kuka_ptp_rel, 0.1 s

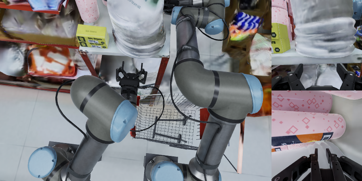R joints -90 -133 -68 -63 159 6, 765 -137 81, 6 93 -38, -3 -37 -93, 27. L joints -123 -137 -127 78 125 -3, 499 -52 -15, 100 2 -6, 2 -100 0, 88. Camera 88 -114 893, 28 3 -96, 12 -99 0

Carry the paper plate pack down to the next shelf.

R: PTP_REL {A1 0.50, A2 -0.09, A3 -0.27, A4 1.62, A5 -0.04, A6 1.33}
L: PTP_REL {A1 0.12, A2 0.09, A3 0.11, A4 -0.18, A5 -0.12, A6 0.01}
